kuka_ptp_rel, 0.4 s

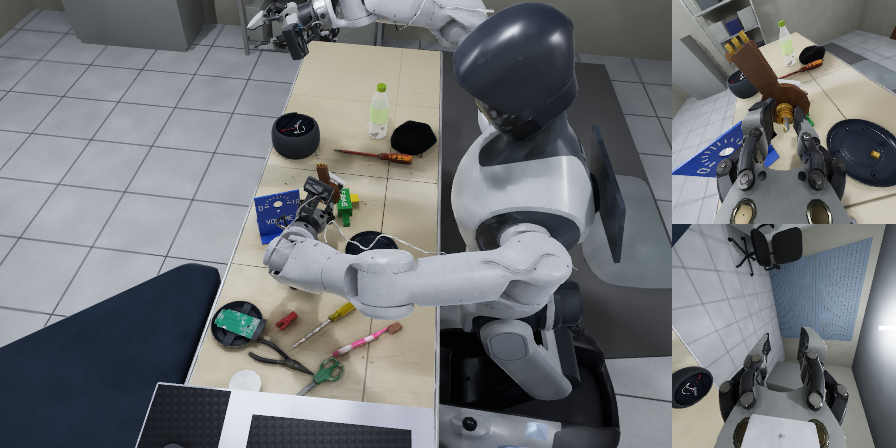R joints 60 -52 -24 -78 -34 -28 30, 624 -176 550, 91 29 -28, 33 -13 93, 40. L joints -19 -68 43 -71 35 -35 57, 445 -49 180, -18 -97 -14, -94 21 -26, 24. Camera 291 835 1122, 9 -64 -76, -99 -15 1

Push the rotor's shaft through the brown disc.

R: PTP_REL {A1 -5.43, A2 1.47, A3 8.63, A4 0.37, A5 28.95, A6 23.99, A7 12.92}
R: GRIP(40.4)
L: GRIP(0.0)
